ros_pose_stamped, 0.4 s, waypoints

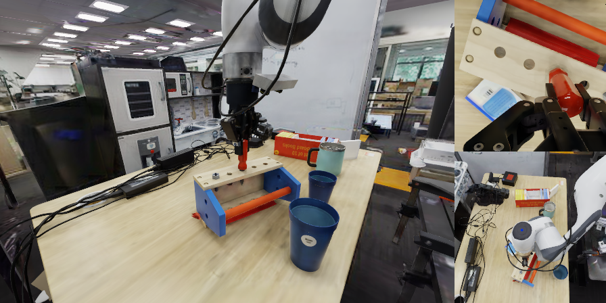R 577 227 181, -1 -1 -100, -3 100 -1, 25. Camera 313 604 342, 60 -72 -34, -77 -64 -1
pose: {position: {x: 0.5775, y: 0.2266, z: 0.1809}, orientation: {x: 0.013, y: -1.000, z: 0.004, w: 0.003}}
gripper: {position: 0.0254}

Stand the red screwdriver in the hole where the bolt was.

pose: {position: {x: 0.5779, y: 0.2260, z: 0.1785}, orientation: {x: 0.013, y: -1.000, z: 0.001, w: 0.001}}
gripper: {position: 0.0458}
